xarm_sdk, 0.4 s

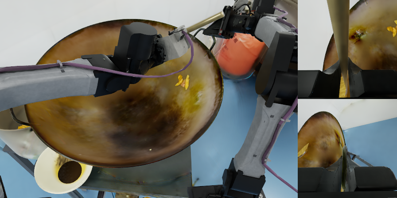R 532 -328 984, 73 60 -33, 38 -75 -54, 8. L 376 -92 1027, 87 -43 -24, -45 -48 -75, 12. Camera -142 -40 1418, 63 -8 -77, -8 -100 4
right.set_servo_cartesian([532.0, -328.4, 984.4, -121.6, -50.7, -24.8])
right.set_gripper_position(78)
left.set_servo_cartesian([375.8, -92.2, 1027.3, -107.5, -37.7, -105.5])
left.set_gripper_position(119)

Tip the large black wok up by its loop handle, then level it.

right.set_servo_cartesian([528.0, -336.8, 925.9, -122.4, -41.8, -25.2])
right.set_gripper_position(0)
left.set_servo_cartesian([342.3, -127.8, 955.4, -112.9, -27.9, -111.3])
left.set_gripper_position(0)
